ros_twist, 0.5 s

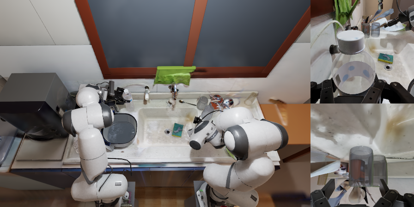R 482 -332 110, 75 -42 -51, 48 88 -3, 88. L 643 235 166, 8 -91 -42, -100 -7 -2, 65. Camera -124 42 1277, 54 0 -84, -1 -100 0

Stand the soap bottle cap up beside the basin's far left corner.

right_twist: {linear: {x: 0.003, y: -0.001, z: -0.005}, angular: {x: 0.00, y: 0.00, z: 0.00}}
right_gripper: {position: 0.088}
left_twist: {linear: {x: 0.000, y: 0.001, z: -0.002}, angular: {x: -0.01, y: 0.00, z: -0.01}}
left_gripper: {position: 0.088}
